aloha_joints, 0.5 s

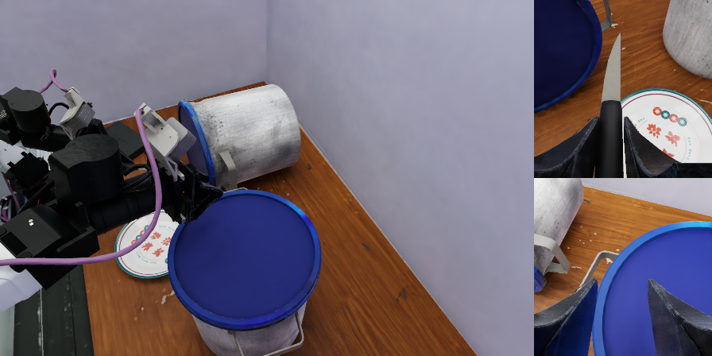R joints 30 76 73 -11 11 3, 388 -118 330, 93 30 -22, 31 -95 0, 38. L joints -47 49 34 0 -19 -4, 257 114 211, 87 -44 -22, -45 -89 0, 17. Camera 319 -508 786, 26 60 -75, 92 -40 0
[-0.821, 0.847, 0.590, 0.007, -0.332, -0.067, 0.20, 0.526, 1.323, 1.278, -0.188, 0.193, 0.055, 0.45]

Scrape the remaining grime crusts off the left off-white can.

[-0.986, 1.170, 0.392, 0.592, -0.486, -0.098, 0.00, 0.526, 1.323, 1.278, -0.188, 0.193, 0.055, 0.44]
